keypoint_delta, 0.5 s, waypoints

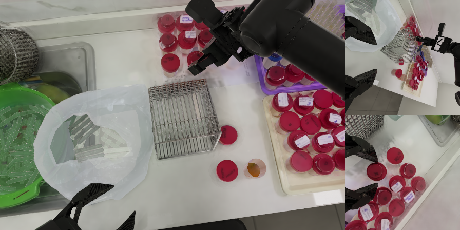R 73 770 421, -32 91 25, 60 -1 80, 60. L -102 674 38, 62 53 58, 68 0 -73, 68. Camera 829, 0 95 32, 100 0 0

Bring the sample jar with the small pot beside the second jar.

R496513501511499515487500483 L500500500497500503504500496
